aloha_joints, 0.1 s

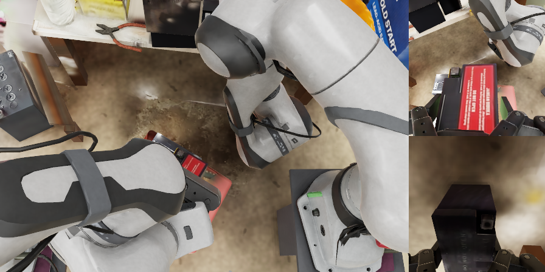R joints 46 75 -9 -137 18 200 -67, 255 -315 70, 1 -34 -94, 100 4 -1, 62. L joints -46 -22 -59 -168 48 154 -114, 38 -3 461, 57 -22 -79, -52 -84 -14, 80. Camera -108 6 1216, 29 -7 -95, -2 -100 7
[-0.802, -0.377, -1.022, -2.928, 0.834, 2.683, -1.986, 0.91, 0.807, 1.310, -0.160, -2.398, 0.318, 3.483, -1.163, 0.70]

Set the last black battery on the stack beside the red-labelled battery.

[-0.884, -0.410, -0.952, -2.940, 0.785, 2.663, -1.929, 0.91, 0.820, 1.110, -0.153, -2.582, 0.375, 3.453, -1.143, 0.25]
